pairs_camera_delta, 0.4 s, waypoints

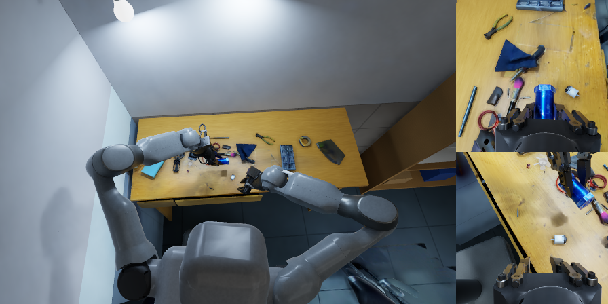R 56 164 1252, -39 22 89, 43 -81 39, 36. L -33 46 1302, 49 31 81, 11 90 -42, 32. Camera 1289, 0 -42 -91

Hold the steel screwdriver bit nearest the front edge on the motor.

R: position x=-124 y=+13 z=+40 rotation rx=-1.8 ry=+4.0 rz=-3.0 grip=-1 | L: position x=+1 y=-2 z=-1 rotation rx=+0.2 ry=+0.1 rz=+0.1 grip=-32
